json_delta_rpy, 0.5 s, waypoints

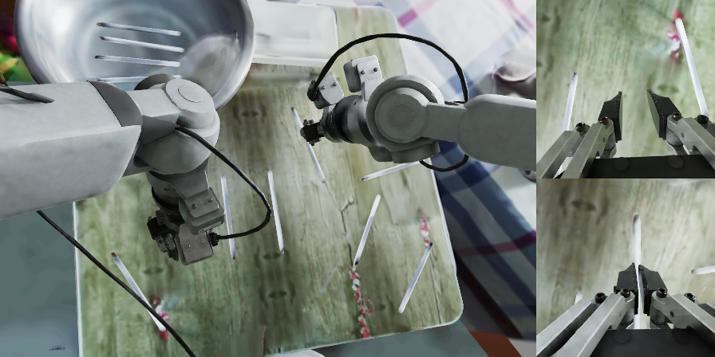R 466 -96 49, 26 7 -96, 32 -95 2, 7. L 261 121 52, -30 -11 -95, -34 94 0, 26. Camera 151 197 848, 27 -26 -93, -7 -97 25

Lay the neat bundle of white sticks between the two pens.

{"right": {"position": {"x": -110.8, "y": 95.2, "z": -5.7}, "rotation": {"roll": 0.9, "pitch": 0.9, "yaw": -12.5}, "grip": 0.00}, "left": {"position": {"x": -54.2, "y": 73.6, "z": -16.2}, "rotation": {"roll": -1.0, "pitch": 4.4, "yaw": 12.7}}}
